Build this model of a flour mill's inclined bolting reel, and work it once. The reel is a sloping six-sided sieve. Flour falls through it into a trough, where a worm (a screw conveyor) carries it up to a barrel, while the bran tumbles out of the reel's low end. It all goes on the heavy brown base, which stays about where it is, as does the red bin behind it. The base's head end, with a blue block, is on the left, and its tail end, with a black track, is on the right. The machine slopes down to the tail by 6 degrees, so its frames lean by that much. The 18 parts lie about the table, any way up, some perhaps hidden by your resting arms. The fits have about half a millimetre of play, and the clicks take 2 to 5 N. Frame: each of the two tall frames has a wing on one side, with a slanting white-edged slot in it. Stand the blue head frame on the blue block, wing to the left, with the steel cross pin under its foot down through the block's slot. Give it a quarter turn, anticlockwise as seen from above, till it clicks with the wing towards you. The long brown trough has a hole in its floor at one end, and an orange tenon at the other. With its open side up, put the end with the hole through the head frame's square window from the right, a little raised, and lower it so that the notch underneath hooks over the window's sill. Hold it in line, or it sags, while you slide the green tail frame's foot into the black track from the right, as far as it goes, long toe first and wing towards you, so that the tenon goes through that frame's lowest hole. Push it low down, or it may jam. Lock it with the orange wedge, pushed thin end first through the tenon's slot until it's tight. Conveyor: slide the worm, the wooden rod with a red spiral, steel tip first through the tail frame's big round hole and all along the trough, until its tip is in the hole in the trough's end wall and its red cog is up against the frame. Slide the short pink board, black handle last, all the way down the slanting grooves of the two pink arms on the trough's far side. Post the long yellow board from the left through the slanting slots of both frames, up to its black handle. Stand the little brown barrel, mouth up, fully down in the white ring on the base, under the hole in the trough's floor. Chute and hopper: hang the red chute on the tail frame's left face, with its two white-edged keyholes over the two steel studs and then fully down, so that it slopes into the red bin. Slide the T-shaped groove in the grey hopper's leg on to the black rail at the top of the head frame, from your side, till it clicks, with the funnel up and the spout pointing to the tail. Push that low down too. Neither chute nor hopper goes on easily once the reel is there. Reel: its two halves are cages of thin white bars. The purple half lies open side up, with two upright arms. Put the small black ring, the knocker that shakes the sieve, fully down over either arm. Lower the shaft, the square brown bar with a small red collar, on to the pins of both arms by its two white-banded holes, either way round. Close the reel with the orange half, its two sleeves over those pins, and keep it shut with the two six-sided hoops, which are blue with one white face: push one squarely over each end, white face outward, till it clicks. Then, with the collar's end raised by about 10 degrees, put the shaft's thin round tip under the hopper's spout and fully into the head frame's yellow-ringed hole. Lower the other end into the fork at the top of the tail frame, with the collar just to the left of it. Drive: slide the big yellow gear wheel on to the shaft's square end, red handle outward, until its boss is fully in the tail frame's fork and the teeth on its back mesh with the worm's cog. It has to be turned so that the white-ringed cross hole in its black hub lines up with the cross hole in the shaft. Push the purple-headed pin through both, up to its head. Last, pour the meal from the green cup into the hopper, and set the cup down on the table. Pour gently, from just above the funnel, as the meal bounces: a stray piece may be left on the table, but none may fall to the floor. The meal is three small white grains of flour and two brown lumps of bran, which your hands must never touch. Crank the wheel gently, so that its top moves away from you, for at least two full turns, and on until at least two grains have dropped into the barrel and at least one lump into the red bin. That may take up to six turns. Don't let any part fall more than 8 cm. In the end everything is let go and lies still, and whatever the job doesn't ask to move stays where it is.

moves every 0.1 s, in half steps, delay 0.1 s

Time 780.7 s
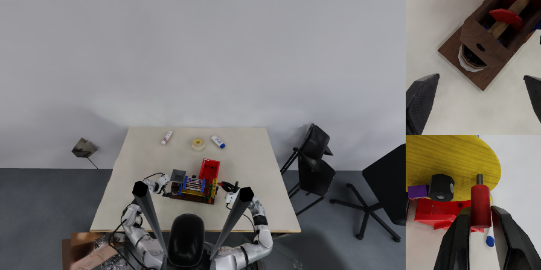C549 R527722353425524561514415551016e564707281 L450748353553582520554486417081e420704299

R503510512
R503512514
R503514516
R501514512
